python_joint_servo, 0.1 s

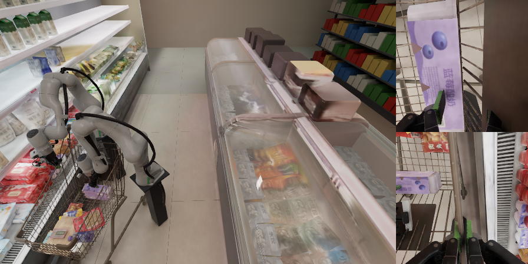R joints 26 13 10 -129 -5 139 1, 427 -91 309, -3 -4 -100, 63 -77 1, 10. L joints -47 38 -8 -141 -40 180 42, 258 72 91, -6 -7 -100, -82 -57 9, 58. Camera 408 1348 1426, -57 -54 -62, -69 72 0
right.servo_j([0.459, 0.230, 0.175, -2.254, -0.079, 2.427, 0.015])
right.gripper.move(0.010)
left.servo_j([-0.828, 0.670, -0.146, -2.468, -0.704, 3.137, 0.735])
left.gripper.move(0.058)

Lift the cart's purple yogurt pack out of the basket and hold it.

right.servo_j([0.458, 0.263, 0.181, -2.218, -0.064, 2.465, 0.006])
right.gripper.move(0.000)
left.servo_j([-0.839, 0.641, -0.148, -2.504, -0.724, 3.132, 0.712])
